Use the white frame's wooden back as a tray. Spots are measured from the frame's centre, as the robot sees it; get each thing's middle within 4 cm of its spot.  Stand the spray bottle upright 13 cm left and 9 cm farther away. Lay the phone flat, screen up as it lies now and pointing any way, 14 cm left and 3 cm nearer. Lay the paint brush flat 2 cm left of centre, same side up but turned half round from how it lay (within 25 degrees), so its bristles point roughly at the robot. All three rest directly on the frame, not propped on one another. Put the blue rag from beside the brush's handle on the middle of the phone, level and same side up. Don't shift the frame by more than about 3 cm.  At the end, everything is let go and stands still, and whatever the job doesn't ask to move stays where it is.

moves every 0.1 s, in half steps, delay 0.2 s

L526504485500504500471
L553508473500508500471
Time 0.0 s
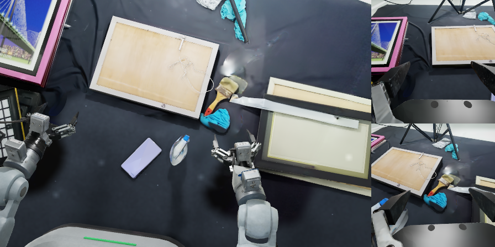C583 R537753277487558580599502514102e536687129 L408751296525557579595501470098e364698149

L570510463500510500479
L572508465500510500495e477492503
L565506466499510498500e472492508
L567506468500510500500
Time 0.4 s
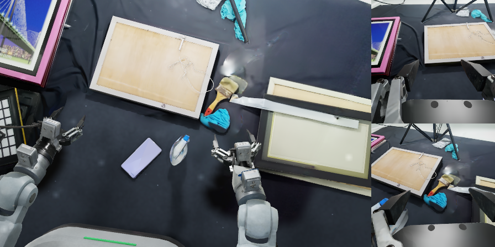C583 R537753277487558580599502514102e536687129 L419753290528557577594501465074e363697149

L569504469500510500500
L567506466500510498500e490500506
L563508467500510500500e487500511
L567512466500510500500
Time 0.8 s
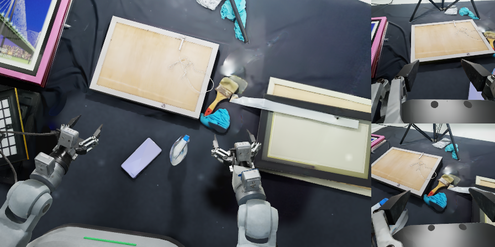C583 R537753277487558580599502514102e536687129 L433754283534557575591500458074e361697149

L565510468500510500500
L565510468500510500500
L565508468500510500500e498508516
L565508468499508498500e495508519
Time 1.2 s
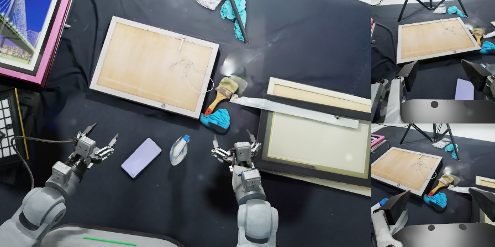C583 R537753277487558580599502514102e536687129 L444756277538557573588501453074e361698151

L565510468500510500500
L567510466500510500500
Re500500500 L542506479e497508520
Re500500500 L516502493e479504528
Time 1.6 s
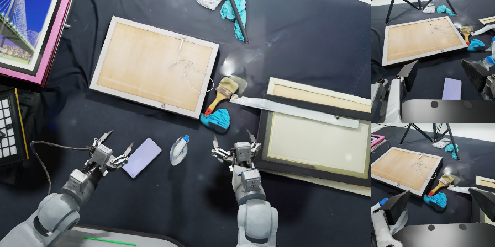C583 R537753277487558580599502514102e536687129 L457757271543557570585501447074e361699154

Re500500500 Le472502531
Re500500500 Le477502528
L523502489502504500500
Re500500500 L523502489e494506519
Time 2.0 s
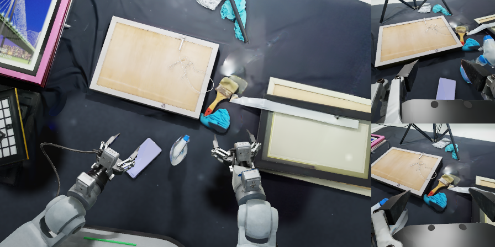C583 R537753277487558580599502514102e536687129 L459758270544557570584501446074e358700158

Re500500500 L514504491e483504527
Re500500500 Le476502533
Re500500500 Le476500533
Re500500500 Le478500534
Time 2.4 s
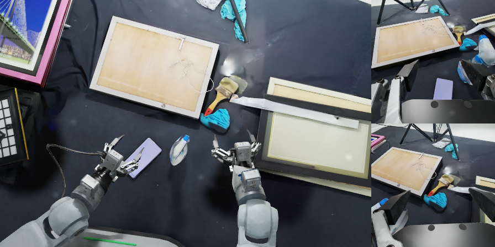C583 R537753277487558580599502514102e536687129 L462758268545557569584500446074e356700162

Re500500500 Le478500534
L526504487500504502500
Re500500500 L526504487e496506528
Re500500500 L514504491e486502534
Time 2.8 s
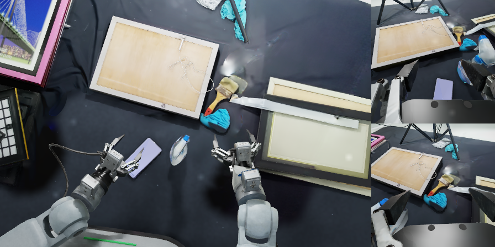C583 R537753277487558580599502514102e536687129 L464758267545557569583501444074e353701167

Re500500500 L496502499e474498539
Re500500500 L498502500e476496540
Re500500500 Le477496538
Re500500500 Le479496538
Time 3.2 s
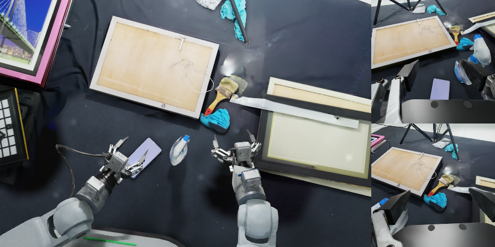C583 R537753277487558580599502514102e536687129 L465758267546557568583501444074e352701172

Re500500500 L496504499e476494540
L524506485498504500500
Re500500500 L524506485e499504531
Re500500500 L512504491e492500535
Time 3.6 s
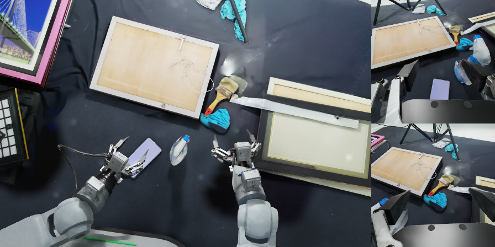C583 R537753277487558580599502514102e536687129 L467758266546557568582501443074e350701177

Re500500500 L496502501e482496541
Re500500500 L496502501e482494541
L519506488500504500500
Re500500500 L519506488e501502531
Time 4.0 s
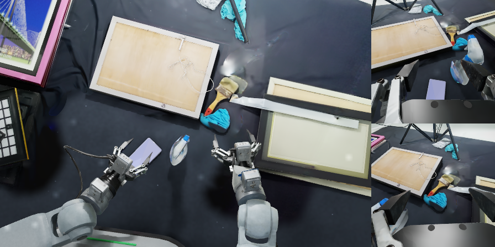C583 R537753277487558580599502514102e536687129 L469758265548557567581500442074e349702182

Re500500500 L508506492e496500536
Re500500500 L496504501e488496542
Re500500500 L494504501e488494542
Re500500500 L494504499e490494543
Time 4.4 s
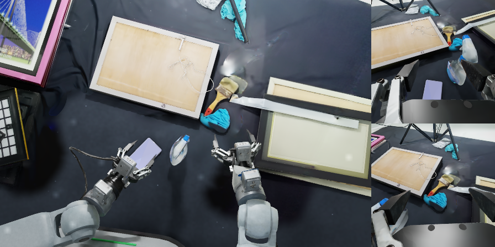C583 R537753277487558580599502514102e536687129 L472759264549557566581500441074e349702187

L520508486500502502500
L547510474500506502500
L557512468498508501500
L531510481
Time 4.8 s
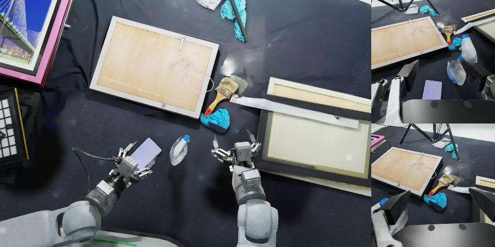C583 R537753277487558580599502514102e536687129 L476759261550557565579500439074e350702191

L524508485500504502500
Re500500500 L512508491e504502528
L517506490
Re500500500 L507504496e501498531
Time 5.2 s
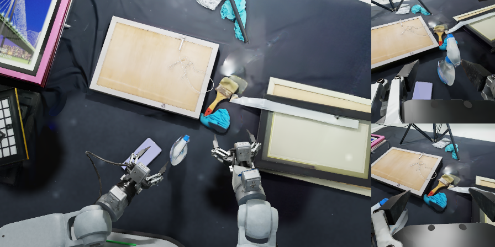C583 R537753277487558580599502514102e536687129 L483760258552557563577500437074e355705192

L512506491500502500500
Re500500500 L505506495e497496532
L506508493
L508504494500502502500
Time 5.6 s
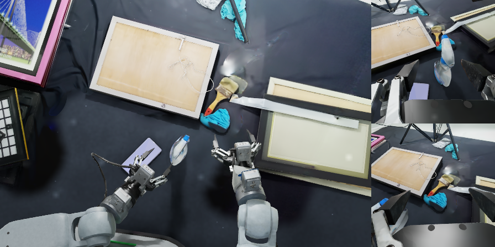C583 R537753277487558580599502514102e536687129 L485761256553557563577500436074e356705195

Re500500500 L505506495e500498525
L505506495
L505506495500502500500
L508506492
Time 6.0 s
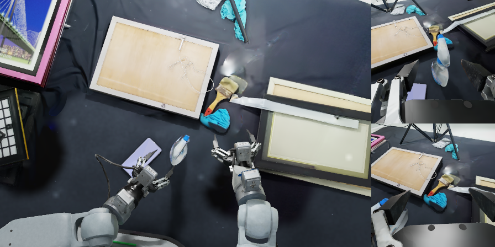C583 R537753277487558580599502514102e536687129 L487761256553557563576501435074e358705197

L501506496
L499504498
L494504501
L494504501
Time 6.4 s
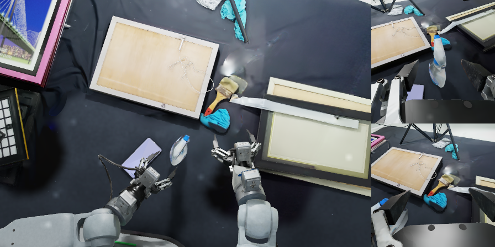C583 R537753277487558580599502514102e536687129 L489761255554557562575500434074e358706198

L494504501
L494504501
L496504501
hold
Le499494533
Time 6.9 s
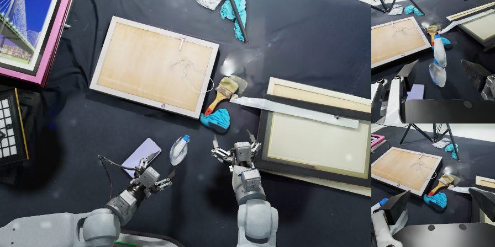C583 R537753277487558580599502514102e536687129 L489761255554557562575500434074e358705200

Le498488561
Le499484574
Le503482577
Le506478581
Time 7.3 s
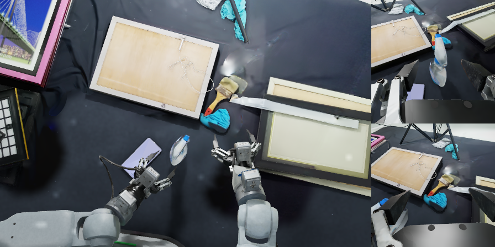C583 R537753277487558580599502514102e536687129 L489761255554557562575500434074e358704208

L494504501e510474589
L492504500e514470591
L492506500e519468593
L494504501e523464594
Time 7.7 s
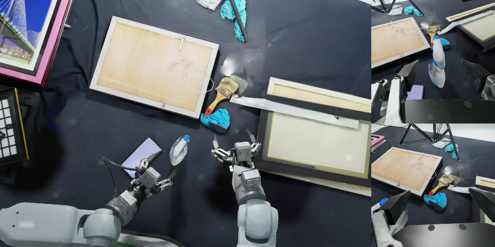C583 R537753277487558580599502514102e536687129 L489761254554557562575500434074e360700221

L493504503e530462593
L491506504e533458590
L489506504e537458587
L491506502e542454584
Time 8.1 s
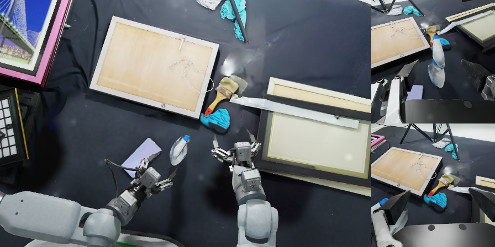C583 R537753277487558580599502514102e536687129 L490761254555557562575499434074e365695234

L489506504e545452582
L491504504e549450579
L488506507e553448574
L490504506e556448570
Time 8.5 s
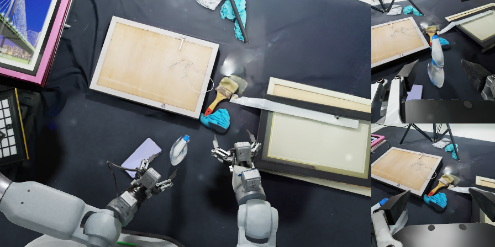C583 R537753277487558580599502514102e536687129 L490761254555557562575499434074e371689245

L488504506e561446565
L490504506e564446562
L491504504e567444557
L490504506e570444553
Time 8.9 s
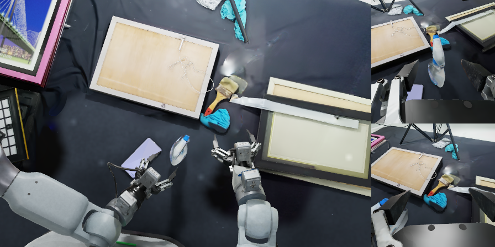C583 R537753277487558580599502514102e536687129 L490761254554557562575499434074e379682254

L490504506e573442548
L492502508e576442544
L492502506e564452533
L492502508
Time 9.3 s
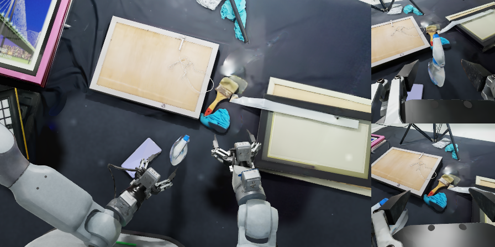C583 R537753277487558580599502514102e536687129 L489762254554557561575499434074e388676260

L493504504
L495502503
hold
hold
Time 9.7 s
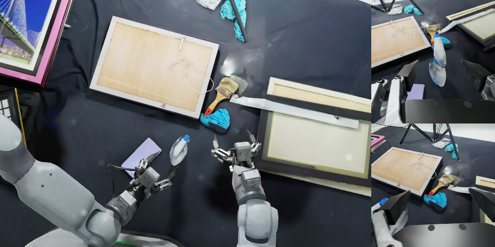C583 R537753277487558580599502514102e536687129 L489762254554557562575500434074e393672263

hold
hold
L502500499
L505502495500502502500
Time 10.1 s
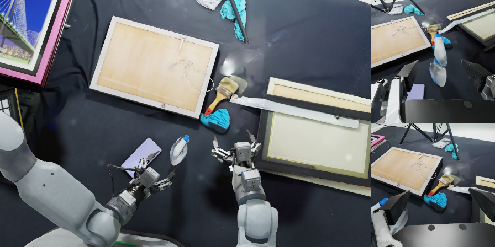C583 R537753277487558580599502514102e536687129 L489762254554557562575500434074e394671263

L503502497e482518490
Le478518491
hold
hold
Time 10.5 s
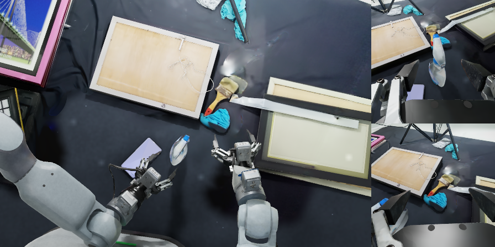C583 R537753277487558580599502514102e536687129 L489762254554558562575501434074e393672263

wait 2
L514512511500496500500
L528526523500492500500
L538536538502492499500e496546466
L541540546502494500500e484552461
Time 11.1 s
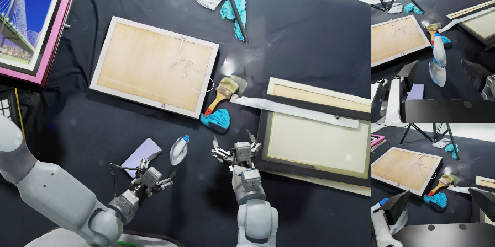C583 R537753277487558580599502514102e536687129 L493765257553557563576500435074e393676260

L517532535500494502500
L515522532
L519528531e489528475
L516522528e482532471
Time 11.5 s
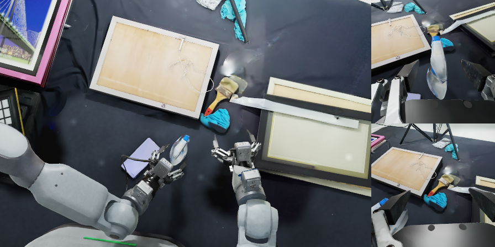C583 R537753277487558580599502514102e536687129 L499771263551557564577501437074e392682255

L504518519
L502508509500498500460
L501502506500498500460e494508492
L500500500500500500460e493506494
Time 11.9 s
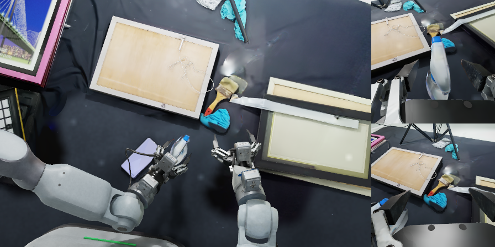C583 R537753277487558580599502514102e536687129 L500773266551557564578501438064e391685253

L498502501500500500460
L498502501500500500467
L498500501500500500475
L498500501500500500475
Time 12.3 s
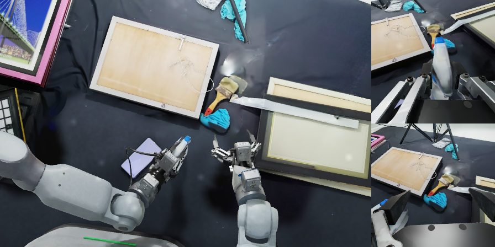C583 R537753277487558580599502514102e536687129 L501773266551557564578501438026e390686252

L498502501500500500475
L498490500
L498480500
L502458500
L506440501e473498500
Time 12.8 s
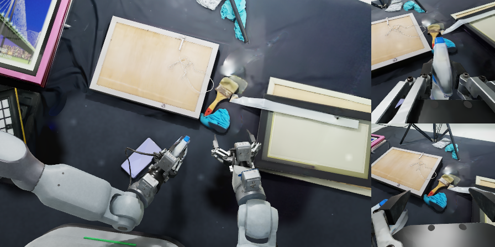C583 R537753277487558580599502514102e536687129 L499772266550558564578501438026e388685252

L508440500e470504495
L505450497
L505470495
L504484499
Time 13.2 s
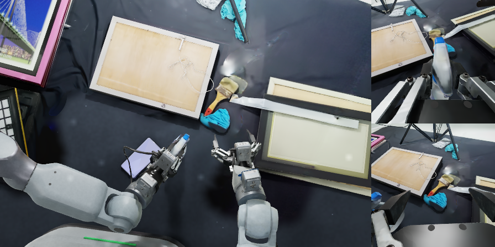C583 R537753277487558580599502514102e536687129 L500762266551558564578501438026e385685253

L501494502
L501496502
L502496500
L504494501
L504496501
L502496500
hold
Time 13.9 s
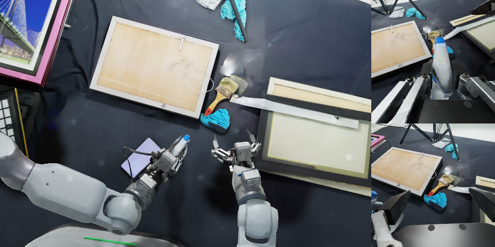C583 R537753277487558580599502514102e536687129 L500761266551558564578501438026e384684254

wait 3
L488490526
L476480552500502500490
L477482548
L477484546500502500490
L475484546e453476510
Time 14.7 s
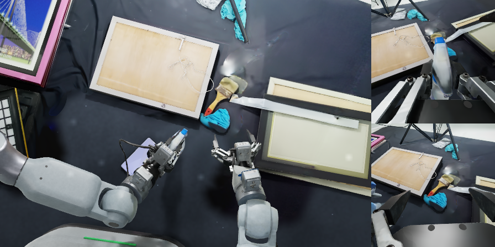C583 R537753277487558580599502514102e536687129 L496758274551557565578501437026e379680256

L463480571502502500490e444470510
L480486543
L478492542
L472498549498504500490
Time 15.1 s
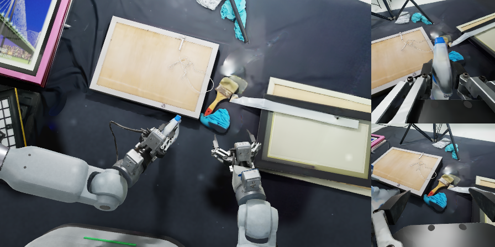C583 R537753277487558580599502514102e536687129 L492755283552557563577501436026e372675258

L460496573
L474498551
L477500546502502500490
L471502553
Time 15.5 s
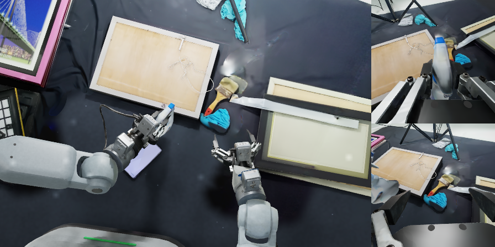C583 R537753277487558580599502514102e536687129 L487754293555557561575500433026e365669260

L453504577501500502490
L469502552
L475500547500500502490
L473502555498504500490
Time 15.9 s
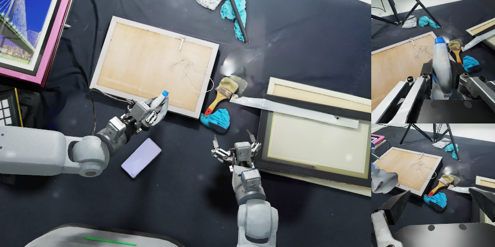C583 R537753277487558580599502514102e536687129 L482755303555557560573501432026e360665261

L457500578
L466502556
L472502549501500502490
L471502555
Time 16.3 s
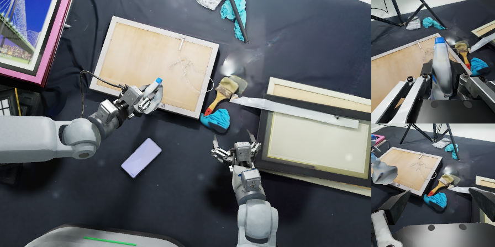C583 R537753277487558580599502514102e536687129 L476754313556557560573501431026e357662261

L455500578502500500490
L467502554
L470502550500500500490
L470500557
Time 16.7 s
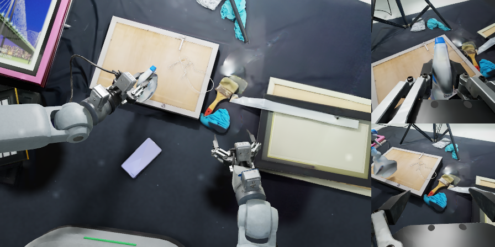C583 R537753277487558580599502514102e536687129 L471755323557557559571501430026e355659262

L455498580501500502490
L466500558
L469500552500500500490
L468502556
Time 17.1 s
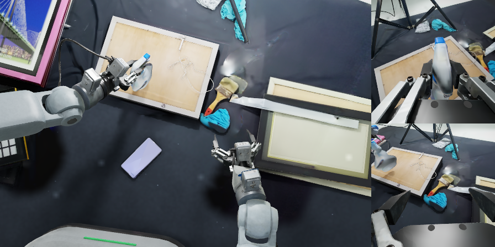C583 R537753277487558580599502514102e536687129 L466754334558557558570501429026e354657262

L457500578502500500490
L468498556
L469500552
L470500557500502500490
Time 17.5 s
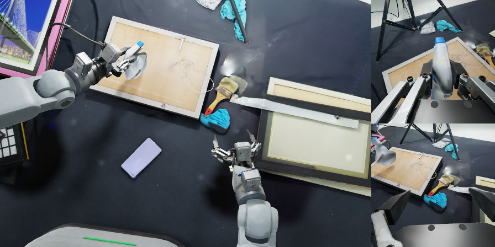C583 R537753277487558580599502514102e536687129 L461755344559557557569501427026e355655263

L458498576500502500490e518490512
L466496558
L469500554
L470508557500502500490
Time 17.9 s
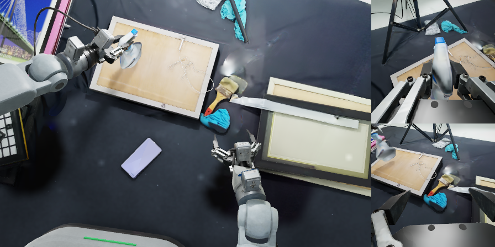C583 R537753277487558580599502514102e536687129 L456754355561557555567500426026e358655264

L459508572
L463504555
L469508546502500500490
L478514540
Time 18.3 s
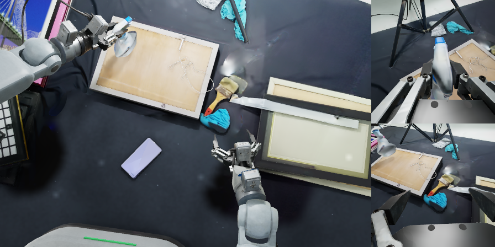C583 R537753277487558580599502514102e536687129 L451755365562557554566500425026e363656266

L471514547
L467512544
L479516528
L486520517500500500490
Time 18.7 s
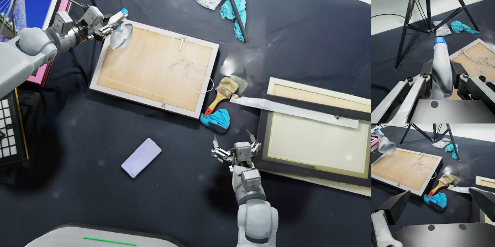C583 R537753277487558580599502514102e536687129 L447758372562557553565501424026e368659266

L489520510
L487516511
L489512510
L492512506
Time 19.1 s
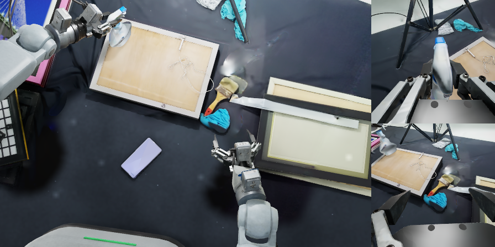C583 R537753277487558580599502514102e536687129 L446761373562558553564501423026e373662266

L495514503
L495514503
L495508503500498500535
L495502503500498500535
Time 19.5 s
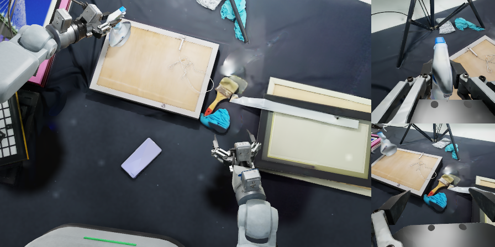C583 R537753277487558580599502514102e536687129 L446763374562558553564501423026e375664266

L495500503500500500530
L498500500500500500512
L496502501
hold
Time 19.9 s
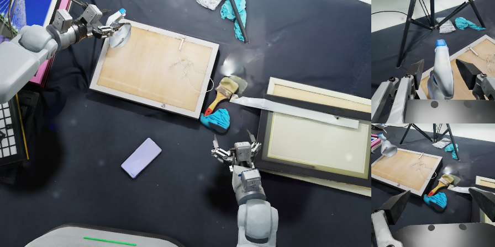C583 R537753277487558580599502514102e536687129 L446763374562557553565501424059e376665266

hold
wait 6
L487486487
L471472475
L462460462
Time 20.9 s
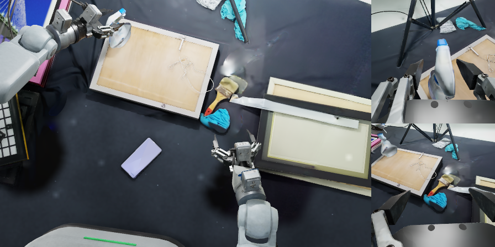C583 R537753277487558580599502514102e536687129 L445763373562558553565501424059e371663265

L471456450
L490476430496502501534
L504494421493502503534
L517502434495504503525
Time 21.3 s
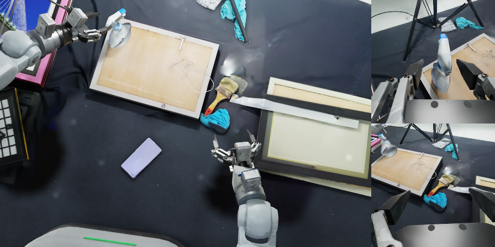C583 R537753277487558580599502514102e536687129 L434757366560558555566502425068e357655264

L518510441495502503508
L514514438495500505500
L518522424492500506500
L516512448495502503500
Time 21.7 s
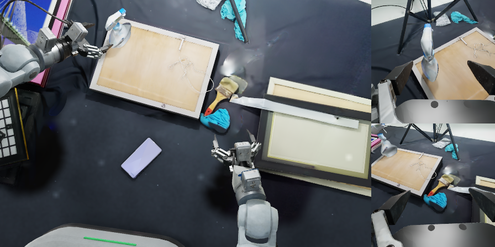C583 R537753277487558580599502514102e536687129 L437759353559562552566501425093e349652261

L518510451495502503500
L511516443497498505500
L518522424494500507500
L517516446495502505500
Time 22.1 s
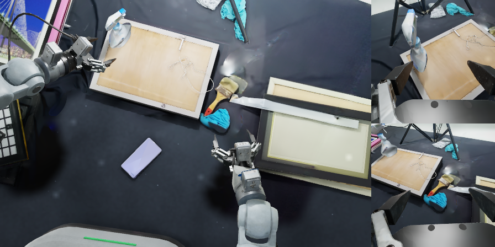C583 R537753277487558580599502514101e536687129 L438762343556566551567501426093e347651260

L514514450495502503500
L509518443495498505500
L516526422492500506500
L515516444495502505500
